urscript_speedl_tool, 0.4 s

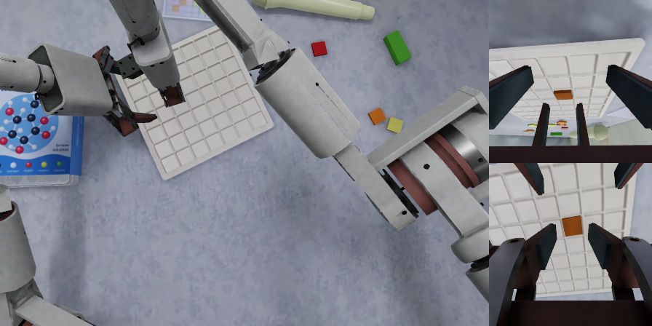R -91 551 193, 0 100 -1, -32 1 95, 39. L -142 580 183, 44 88 17, -37 0 93, 78. Camera 587, 6 99 11, 100 -6 0

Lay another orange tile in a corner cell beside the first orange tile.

speedl(in_tool([-0.005, -0.001, -0.019, -0.02, 0.00, 0.33]), a=5) # right
rq_move(125) # right
speedl(in_tool([0.000, 0.000, 0.000, 0.00, 0.00, 0.00]), a=5) # left
rq_move(0) # left
